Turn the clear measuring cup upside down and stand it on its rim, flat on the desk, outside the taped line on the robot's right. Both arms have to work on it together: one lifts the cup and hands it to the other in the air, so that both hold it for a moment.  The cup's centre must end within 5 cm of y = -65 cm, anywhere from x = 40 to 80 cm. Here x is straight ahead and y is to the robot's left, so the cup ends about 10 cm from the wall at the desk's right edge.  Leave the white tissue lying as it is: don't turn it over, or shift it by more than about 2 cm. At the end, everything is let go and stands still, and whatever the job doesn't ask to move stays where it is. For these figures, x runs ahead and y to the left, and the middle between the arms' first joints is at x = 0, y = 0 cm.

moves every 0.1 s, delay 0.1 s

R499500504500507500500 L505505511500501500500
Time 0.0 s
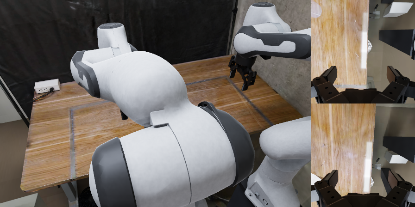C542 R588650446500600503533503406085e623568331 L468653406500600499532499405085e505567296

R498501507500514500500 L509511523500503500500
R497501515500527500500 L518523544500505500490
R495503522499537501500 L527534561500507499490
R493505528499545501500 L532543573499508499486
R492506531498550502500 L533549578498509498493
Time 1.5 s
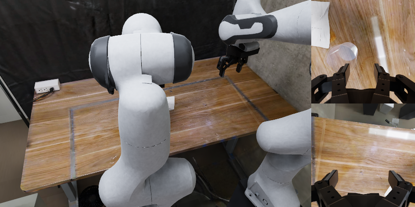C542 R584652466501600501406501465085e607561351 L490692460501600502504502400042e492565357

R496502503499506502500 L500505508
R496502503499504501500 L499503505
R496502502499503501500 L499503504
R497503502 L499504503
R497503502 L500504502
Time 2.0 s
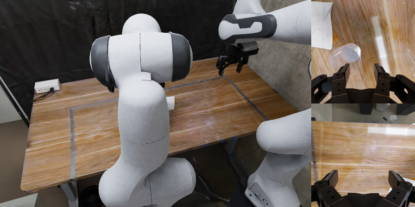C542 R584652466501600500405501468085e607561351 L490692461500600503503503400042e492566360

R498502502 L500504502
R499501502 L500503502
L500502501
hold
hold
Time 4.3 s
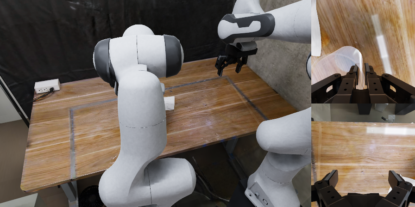C542 R583652467500600500405500469085e606561353 L489714463500600502500502400005e489574374

hold
L501501500500498500495
L501501500500499500495
hold
hold
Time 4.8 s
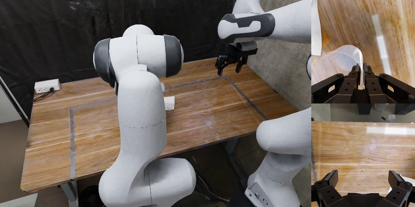C542 R583652467500600500405500469085e606561353 L489714463500600502502502400005e489574374

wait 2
R498504499499501505500 L500495500
R495508500498501509500 L501488500
R492514502497502518500 L502477500500500495495
R489519505496502525500 L504466499500500490495
R488523508496502529500 L508456496500500482495
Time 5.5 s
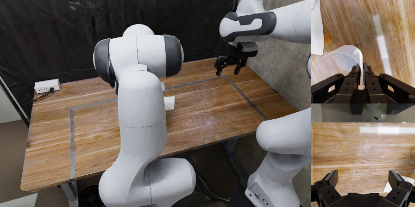C542 R580654466486599496405486473085e608561354 L489712464503600503503503400005e488574372

R486525510496503531500 L508451494500501476495
R484525511496503531500 L510450493500502473495
R483524511496503531500 L513451493501503471495
R482522511496502530500 L518454494502503471495
R482520511496502530500 L523455495502503470495
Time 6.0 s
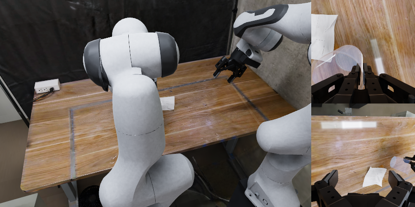C542 R575661467447585492417447481085e611560362 L492697463533594503506501400005e485570366

R481518509495502530500 L527456495503503470495
R481516508495502531500 L529457496503503470495
R482514507495502531500 L531457497504503470495
R482513507495502532500 L532457498504503470495
R483512507495502532500 L535458498505502470495
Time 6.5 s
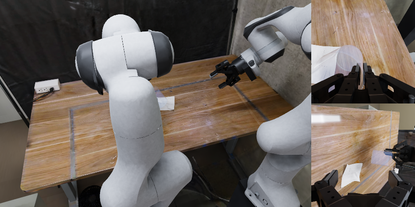C542 R567665468418557491444418490085e614561376 L501685462564577502506498400005e482569364

R483511508495503532500 L536458499505502469495
R483510509495503531500 L539460500505501469495
R484509510496503531500 L540462501505501469495
R485507511496503532500 L542464502506501469495
R486506511496504532500 L543464502506501468495
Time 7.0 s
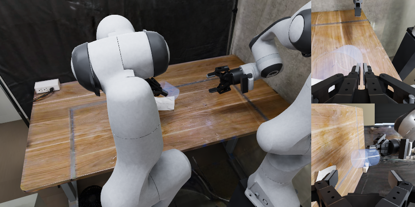C542 R559666467402520492480402500085e615565393 L515674461586551503506496400005e479570364

R489506512496504529500 L541467502506500471495
R491506511497504527500 L537469503506500473495
R493505510498503521500 L530473503506499478495
R494505509499502517500 L524476502506499482495
R497504509500501511500 L514480502506499487495
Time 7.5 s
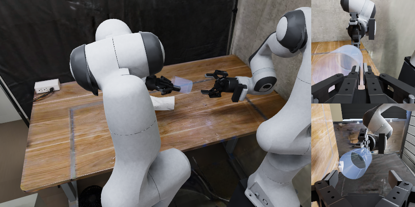C542 R554666468401488497512401507085e616571408 L529667461597524503505495400005e477573368

R500503508501501507500 L507483501506499491495
R502503508502501504500 L503484501506499493495
R503502507502501503500 L501485502506499494495
R503502506502500503500 L501485502506499494495
R502503505502500503500 L502485502506499494495
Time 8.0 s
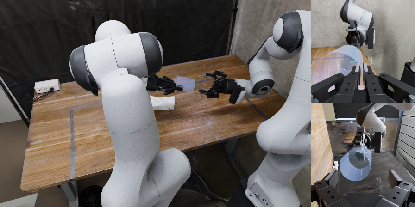C542 R554666469401485497515401507085e616573411 L530666461598521504505496400005e476573369

R502504504 L502489501505499496495
R501505503 L501493500503499498495
R500503501 L501497499
L501499498
L501500497
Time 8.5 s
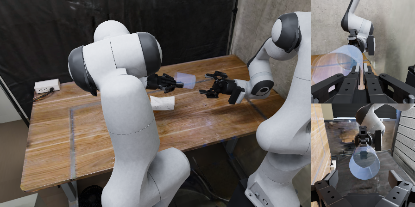C542 R554668470402482497518402506085e617575414 L530663462598517505505500400005e476573368

L500500497
L500500498
hold
hold
hold
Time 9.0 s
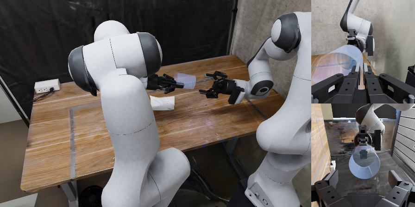C542 R554667471402482497518402505085e617575414 L530663461598517505505500400005e476573368

hold
hold
hold
hold
hold
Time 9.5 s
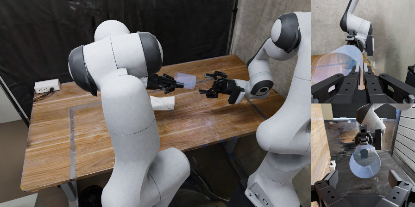C542 R554667471402482497518402505085e617575414 L530663461598517505505500400005e476573368

hold
hold
R500501498
R500501498
hold
hold
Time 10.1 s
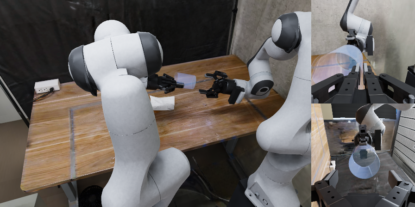C542 R554667470402482497518402505085e616575413 L530663461598517505505500400005e476573368

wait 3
R490498498
R480495495
R466492495
R454491496
R454492498
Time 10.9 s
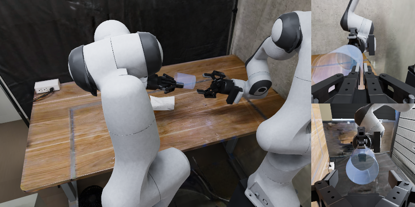C542 R546664468402481496518402505085e614574412 L530663461598518506506500400005e476573368

R459494499
R472497501
R482499503499502499500
R490500505498503499500
R493501505498503499500
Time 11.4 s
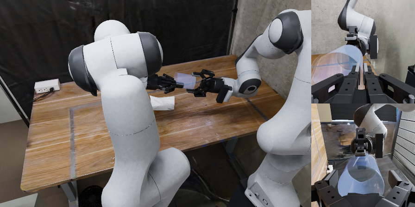C542 R537663467402482495518402505085e611572410 L530663461598518506506500400005e476573368

R495502504498502499460
R494502504499502499460
R494501504499502499460
R494500504499502500460
R494498503499501500460
